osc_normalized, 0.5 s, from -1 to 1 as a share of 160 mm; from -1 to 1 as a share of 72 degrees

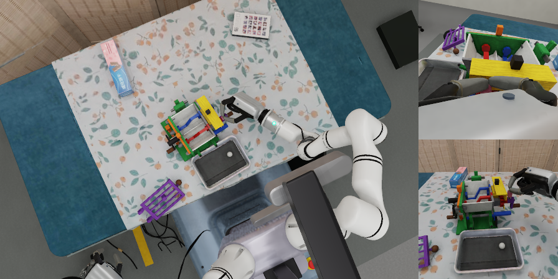R 424 -58 150, -6 94 -34, 98 11 13, 0, tips -11 84 125, -9 110 131, -17 87 81, -34 86 77, -53 91 74. L 181 478 154, 58 -18 -79, 74 52 42, 35, tips -5 66 135, -4 124 142, 7 85 85, 25 87 81, 44 93 78. Camera 255 77 1385, 10 -5 -99, -44 -90 0

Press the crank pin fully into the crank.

[0.003, 0.000, -0.047, 0.000, 0.000, 0.000, 1.00, 0.000, 0.000, 0.000, 0.000, 0.000, 0.000, 0.000, 0.000, 0.000, 0.000, 0.000, 0.000, 0.000, 0.000, 0.000, 0.000, 0.000, 0.000, 0.000, 0.000, 0.000, 0.21, 0.000, 0.000, 0.000, 0.000, 0.000, 0.000, 0.000, 0.000, 0.000, 0.000, 0.000, 0.000, 0.000, 0.000, 0.000]
